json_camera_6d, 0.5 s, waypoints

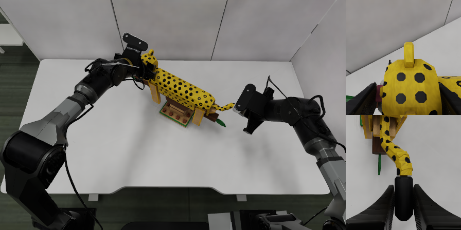R 226 -15 712, -26 -2 96, 50 -86 12, 19. L -97 -176 776, 32 -30 90, 87 48 -15, 61. Camera 856, 2 -43 -90
{"right": {"position": [0.226, -0.015, 0.712], "rotation": [-0.823, -0.518, -0.232, 0.504, -0.855, 0.122], "gripper": 0.019}, "left": {"position": [-0.097, -0.176, 0.776], "rotation": [0.383, -0.825, -0.416, 0.867, 0.476, -0.147], "gripper": 0.061}}

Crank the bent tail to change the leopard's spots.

{"right": {"position": [0.225, -0.011, 0.709], "rotation": [-0.828, -0.515, -0.224, 0.498, -0.857, 0.130], "gripper": 0.013}, "left": {"position": [-0.097, -0.177, 0.775], "rotation": [0.385, -0.828, -0.408, 0.865, 0.477, -0.152], "gripper": 0.021}}
